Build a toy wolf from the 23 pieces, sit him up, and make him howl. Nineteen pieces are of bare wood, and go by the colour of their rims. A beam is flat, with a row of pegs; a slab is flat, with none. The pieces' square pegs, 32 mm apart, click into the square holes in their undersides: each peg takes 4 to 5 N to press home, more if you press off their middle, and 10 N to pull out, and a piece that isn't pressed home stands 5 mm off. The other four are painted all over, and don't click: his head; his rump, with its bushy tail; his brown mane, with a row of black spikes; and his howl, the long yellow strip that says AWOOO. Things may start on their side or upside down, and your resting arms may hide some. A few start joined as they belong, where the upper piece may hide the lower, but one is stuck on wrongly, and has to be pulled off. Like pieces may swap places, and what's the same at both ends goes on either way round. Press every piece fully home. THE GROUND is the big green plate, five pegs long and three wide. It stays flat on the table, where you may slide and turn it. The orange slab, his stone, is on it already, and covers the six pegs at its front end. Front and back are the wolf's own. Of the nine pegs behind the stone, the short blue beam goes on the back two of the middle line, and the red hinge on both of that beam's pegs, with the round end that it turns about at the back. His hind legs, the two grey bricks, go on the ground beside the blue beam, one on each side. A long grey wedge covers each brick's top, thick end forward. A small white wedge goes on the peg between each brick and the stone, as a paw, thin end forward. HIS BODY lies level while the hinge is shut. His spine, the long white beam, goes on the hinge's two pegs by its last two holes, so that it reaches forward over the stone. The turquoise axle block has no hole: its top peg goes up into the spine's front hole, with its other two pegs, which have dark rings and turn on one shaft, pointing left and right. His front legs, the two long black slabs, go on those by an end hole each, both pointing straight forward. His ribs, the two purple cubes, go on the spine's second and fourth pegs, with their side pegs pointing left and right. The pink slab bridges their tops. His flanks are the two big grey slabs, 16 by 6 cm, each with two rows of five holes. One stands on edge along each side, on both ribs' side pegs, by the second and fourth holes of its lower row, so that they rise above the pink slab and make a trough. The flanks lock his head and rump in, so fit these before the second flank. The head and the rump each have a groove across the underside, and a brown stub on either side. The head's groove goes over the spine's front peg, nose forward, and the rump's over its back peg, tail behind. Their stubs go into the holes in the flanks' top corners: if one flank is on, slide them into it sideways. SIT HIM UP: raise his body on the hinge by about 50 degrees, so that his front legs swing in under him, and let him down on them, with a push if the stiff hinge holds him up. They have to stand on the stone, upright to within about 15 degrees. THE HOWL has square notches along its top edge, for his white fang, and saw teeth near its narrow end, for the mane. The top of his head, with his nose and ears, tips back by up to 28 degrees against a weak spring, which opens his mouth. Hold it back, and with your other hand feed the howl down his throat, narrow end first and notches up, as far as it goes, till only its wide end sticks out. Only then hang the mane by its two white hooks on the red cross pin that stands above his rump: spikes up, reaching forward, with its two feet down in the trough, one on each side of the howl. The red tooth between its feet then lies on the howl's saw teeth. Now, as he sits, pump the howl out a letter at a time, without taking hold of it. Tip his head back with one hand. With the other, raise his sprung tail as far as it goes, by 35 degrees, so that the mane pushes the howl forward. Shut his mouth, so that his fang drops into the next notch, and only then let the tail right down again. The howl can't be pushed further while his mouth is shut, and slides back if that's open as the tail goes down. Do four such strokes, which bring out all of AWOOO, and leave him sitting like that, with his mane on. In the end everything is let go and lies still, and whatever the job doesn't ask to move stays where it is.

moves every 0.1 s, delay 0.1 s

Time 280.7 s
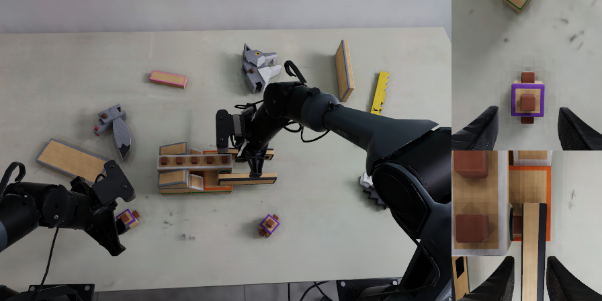C564 R509671325472596499496500600025 L447669288520597516560501420050

R503453492500500498540
R491464487500501496540
R483477484500501495540
R485486488500501496533
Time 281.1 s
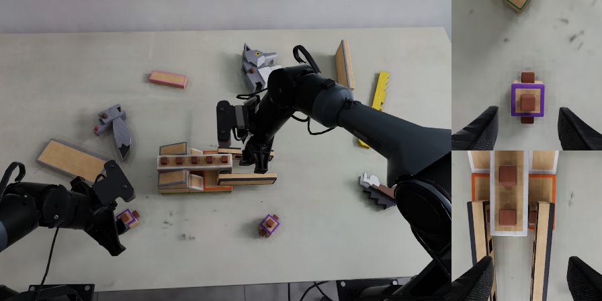C564 R509659321475597498495501600065 L447669288520597516560501420050

R488497494500501498527
R491505500501501499514
R491509502501501500505
R492511503
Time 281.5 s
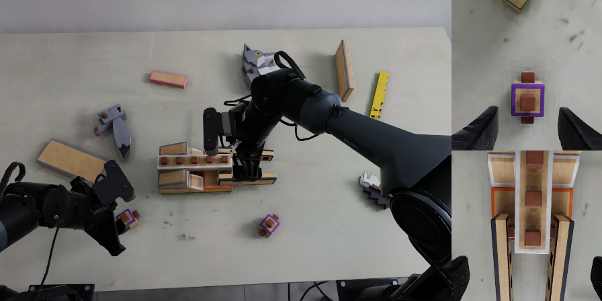C564 R506658317479598497494502600097 L447669288520597516560501420050

R493511504
R493511504
R494511503
R494511503
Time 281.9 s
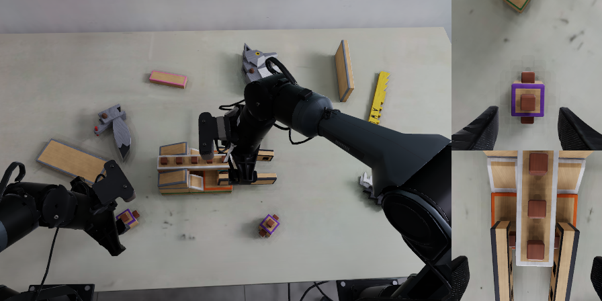C564 R504661317479598497494502600097 L447669288520597516560501420050

R494511503
R496508503
R497506503
R498504504
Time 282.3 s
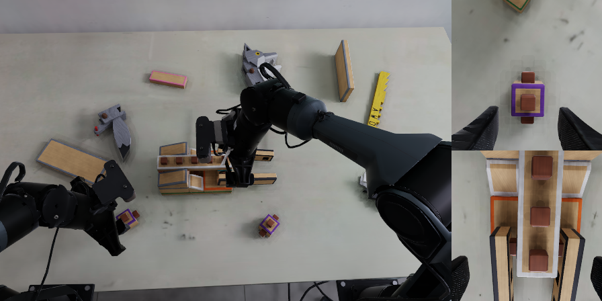C564 R503663316479598497494502600097 L447669288520597516560501420050

R498503504
R498503504
R498503504
R498503504
R499503504
R499503504
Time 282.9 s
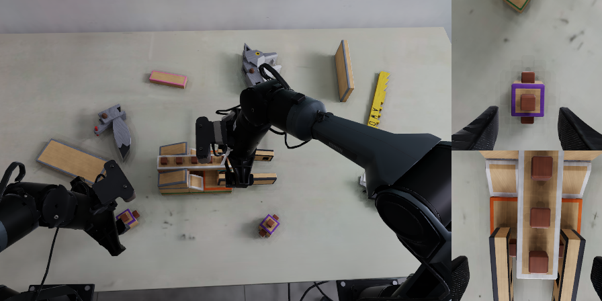C564 R503663316479598497494502600097 L447669288520597516560501420050

R499502503
R500501502
hold
hold
R500500502
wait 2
R498507502501501500500
R496513502
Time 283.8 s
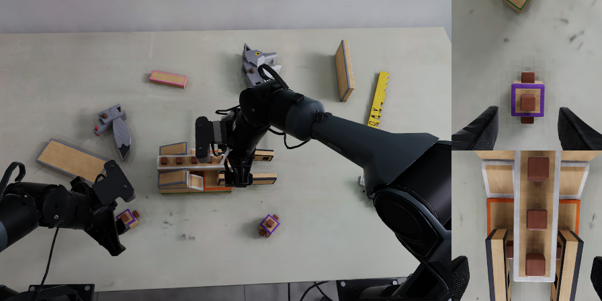C564 R502664317479598498495501600097 L447669288520597516560501420050

R496515501
R497511499
R497509499
R497508499
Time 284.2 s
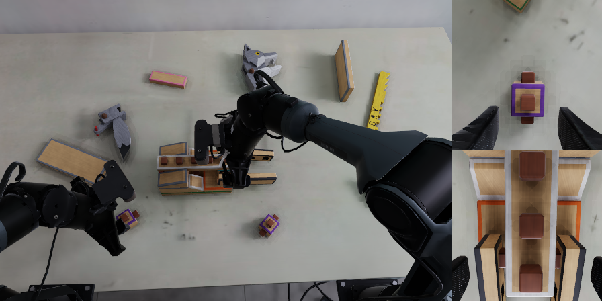C564 R502668318479598499496500600097 L447669288520597516560501420050

R496509499
R497507499
R497507498
R496507498
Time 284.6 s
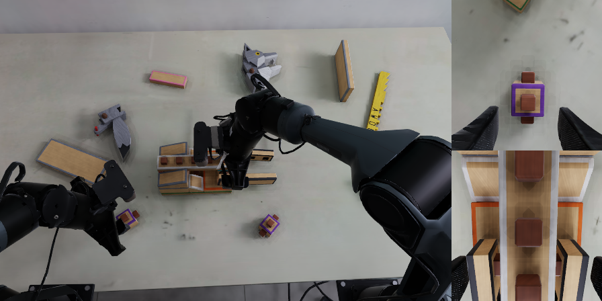C564 R501670318479598499496500600097 L447669288520597516560501420050

R496507498
R497504498
R497502498
R497501498
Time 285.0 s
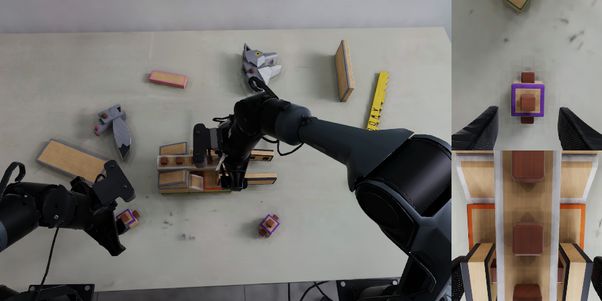C564 R501672318479598499496500600097 L447669288520597516560501420050

R498501498
R498500498
R498500498
R498500498
R498500498
R497500498
R498500498
R498500498
R498500498
R498500498
R498500498
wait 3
R500500499500500500460
R500500500500500500460
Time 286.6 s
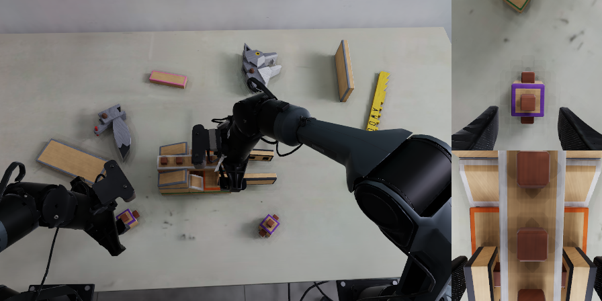C564 R500672318479598499496500600083 L447669288520597516560501420050

R500500500500500500460
R500499501500501500460
R500499501500501500460
R500499501500500500460
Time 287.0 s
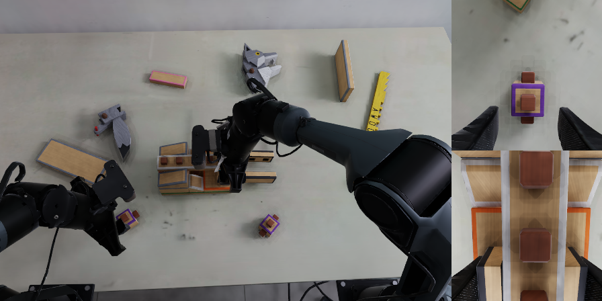C564 R500672317479598499496501600067 L447669288520597516560501420050

hold
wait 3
R501499501500501500515 L501507502
R501499502500501500515 L502514503
R501499502500501500512 L503517503
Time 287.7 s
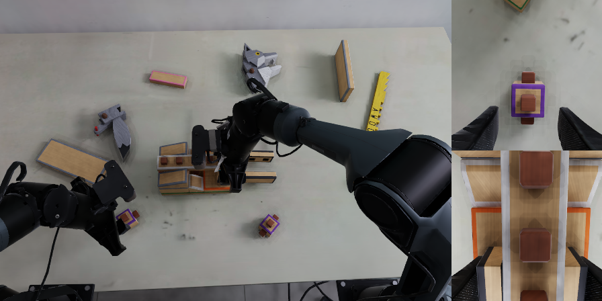C564 R500672317479598499496501600078 L447671288519597516560501420050

R501499502 L503512503
R501499502 L503510503
R501499502 L503509502
L502509502500500500500
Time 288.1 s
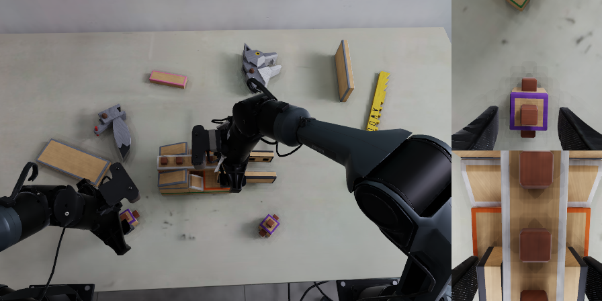C564 R500672317479598499496501600079 L448674289519597516560501420050

L502507502
L502507501
L502508501
L501508501
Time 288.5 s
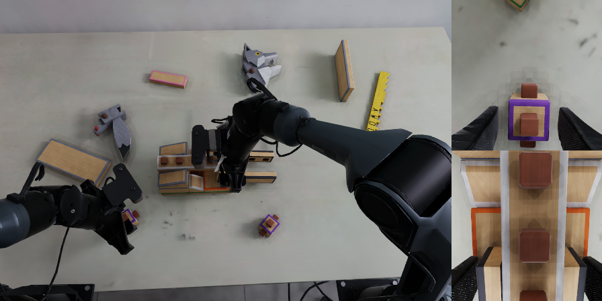C564 R500672318479598499496501600079 L449677289519597516561501420050

L501505501
L500503501
L500501500500500500460
L500501500500500500460
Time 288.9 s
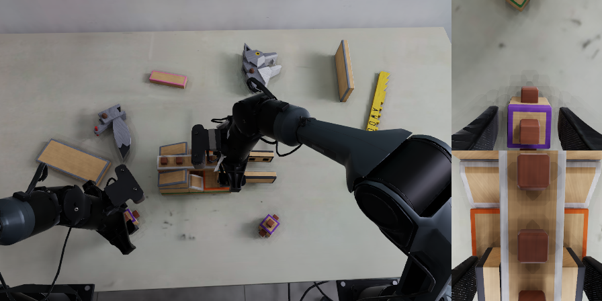C564 R500672318479598499496500600079 L449678289520597516561501420043

L500501500500500500464
L500501500500500500470
L500501500500500500470
L500501500500501500470
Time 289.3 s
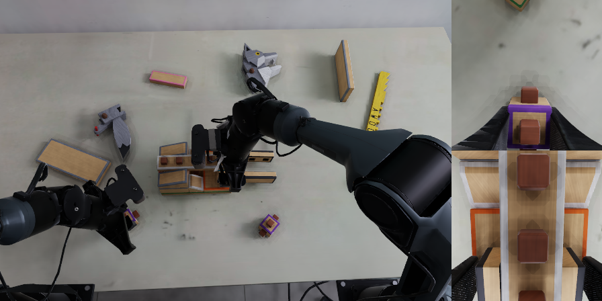C564 R500672318479598499496500600079 L449678289520597516561501420031

L499501500
L499501500
L499501500
L500501499
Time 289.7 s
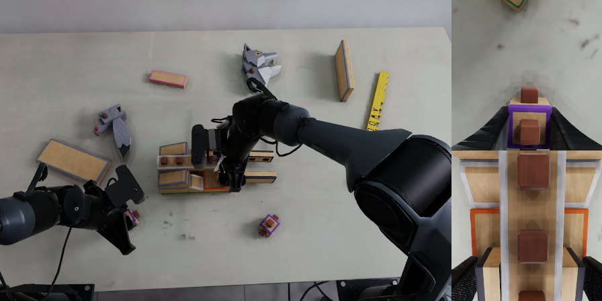C564 R500672318479598499496500600079 L449678289520597516559501420031

R505479500 L501478501500499500490
R509459500 L501455502500498499490
R520446500500503503500 L508447512499490499490
R528443500501506505500 L514451520497484500490
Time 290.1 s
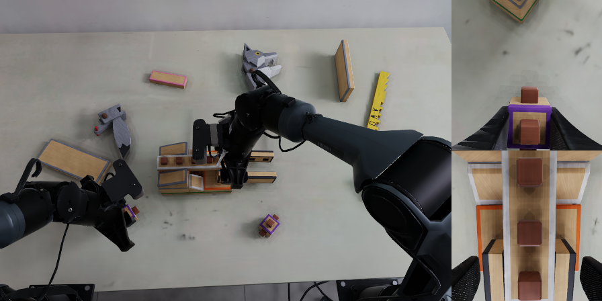C564 R502663318478598499498501600079 L450669291521597516562500422031

R533453499501509507500 L517462524498480500490
R535463495500511507500 L517468523499481500490
R532473491499510507500 L514477519499484500490
R531476489499510508500 L513480517499484500490
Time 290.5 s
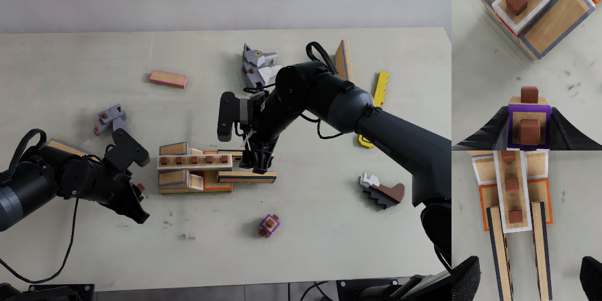C564 R512649320471596504509498600079 L456659298518597519576498435031

R532476488500511509500 L514479518500483500490
R528479488500510509500 L513481516500484500490
R529480486501511509500 L515480517501483499490
R530480483501512510500 L516479519501482499490
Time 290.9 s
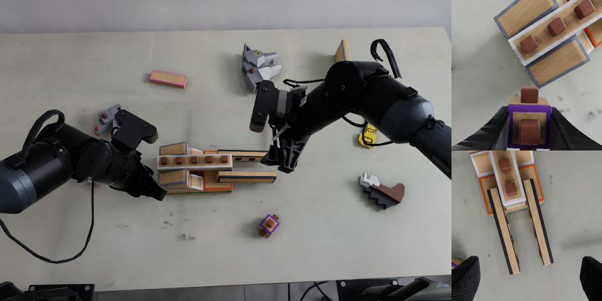C564 R523641318463593510524499597079 L461653304515597521587497450031

R524484485501510508500 L513482515501485499490
R524484483502511509500 L514481516502483499490
R527484480503513510500 L517479517503481499490
R519489483502509508500 L513483513502485499490
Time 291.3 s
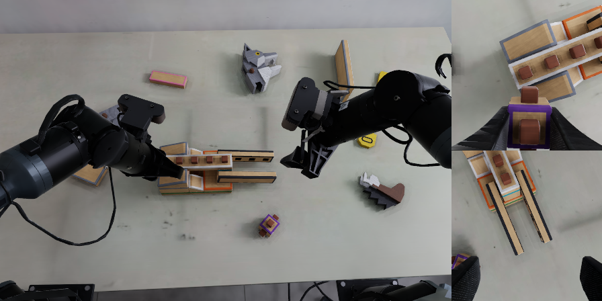C564 R532635314457588518538500592079 L466647309513596525595496468031

R518490482503510508500 L513483514502484499490
R521490480504512510500 L515483515503482499490
R523490477506515511500 L519489517502478499490
R522491476507516511500 L520496518501477500490
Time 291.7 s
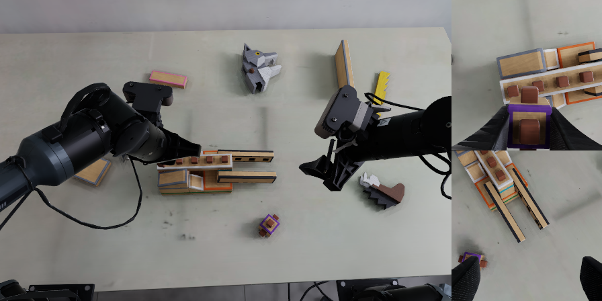C564 R541631307451582530554501584079 L473643315508595530599494490031

R512495483505510508500 L513499512501484500490
R507497488504507506500 L504507506500492502490
R504499491503505504500 L499512503499497503490
R504500491503505503500 L498514503498499503490
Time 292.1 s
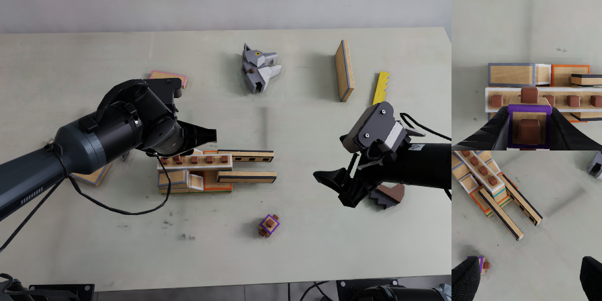C564 R545629303449577540563501578079 L476645317504596529600495504031

R503500492503504503500 L498513503
R502501494503503503500 L498511503500500502490
R501501495502503503500 L499509503
R501501496502502502500 L499508503500500501490
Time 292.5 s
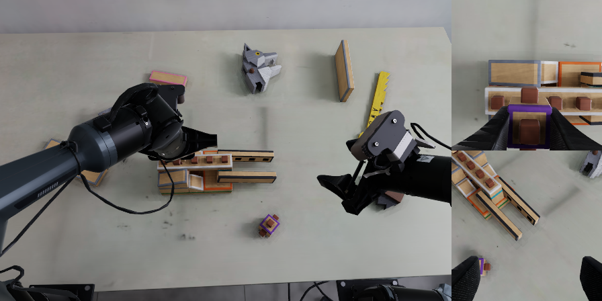C564 R547628301449574544567501574079 L476650317501597526600498504031

R501500496502502502500 L499507504
R501500496502502502500 L499507504500500501490
R501501495502502502500 L499506503
R500502496 L499503503
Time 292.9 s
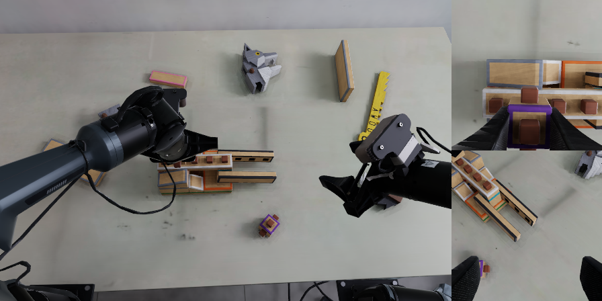C564 R548628301450572547569501572079 L476653317500597525600499504031

R499502497 L499501503
R498502497 L499499503
R498502497 L499498503
R498502497 L499498503
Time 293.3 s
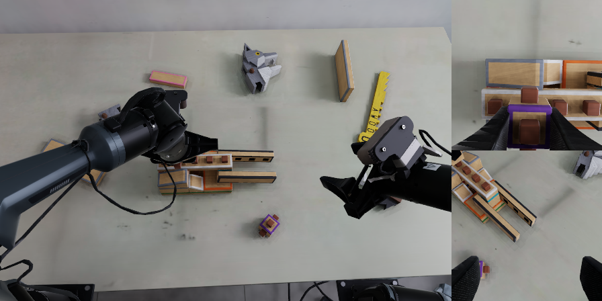C564 R548628300450572548570501571079 L476654317500597525600499504031

R498501498 L499498503
R498501498 L499498503
R499501498 L499498503
R499501498 L499499502
R498501498 L499499502
